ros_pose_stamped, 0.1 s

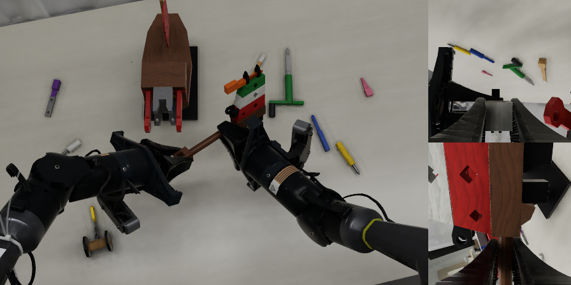R 354 -42 153, 79 53 -32, -37 -2 -93, 11. L 310 44 170, 25 -74 -62, 79 53 -32, 20. Camera 76 18 904, 33 -4 -94, -13 -99 0
right_pose: {position: {x: 0.3539, y: -0.0418, z: 0.1531}, orientation: {x: -0.677, y: 0.449, z: -0.226, w: 0.538}}
right_gripper: {position: 0.0115}
left_pose: {position: {x: 0.3099, y: 0.0443, z: 0.1704}, orientation: {x: 0.364, y: 0.823, z: -0.322, w: 0.293}}
left_gripper: {position: 0.0199}

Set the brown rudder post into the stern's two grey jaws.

right_pose: {position: {x: 0.3541, y: -0.0417, z: 0.1534}, orientation: {x: -0.677, y: 0.449, z: -0.226, w: 0.537}}
right_gripper: {position: 0.0233}
left_pose: {position: {x: 0.3097, y: 0.0444, z: 0.1703}, orientation: {x: 0.364, y: 0.823, z: -0.322, w: 0.293}}
left_gripper: {position: 0.0087}
